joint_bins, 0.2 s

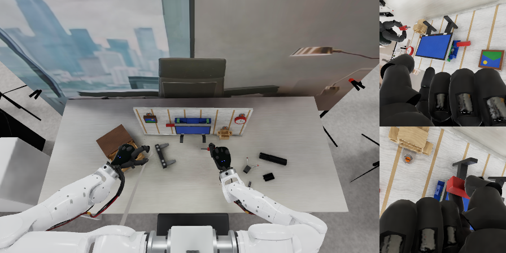R joints -81 -42 29 -104 -61 40 -24, 441 -112 144, 56 45 -70, -81 13 -57, 13, tips -13 -137 189, -5 -154 187, -19 -118 105, -9 -115 98, 5 -116 88. L joints -76 -12 121 -123 5 -10 42, 368 192 279, 3 -85 -52, 99 -5 15, 23, tips -17 140 199, -12 165 191, -13 122 113, 1 121 103, 13 122 91. Camera 22 -5 1233, 45 1 -89, -2 -100 -2

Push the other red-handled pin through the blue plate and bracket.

120 126 136 153 131 122 82 0 128 128 128 128 128 128 128 128 128 128 128 128 128 128 128 128 128 128 128 128 128 128 70 128 128 128 128 128 128 128 128 128 128 128 128 128 128 128
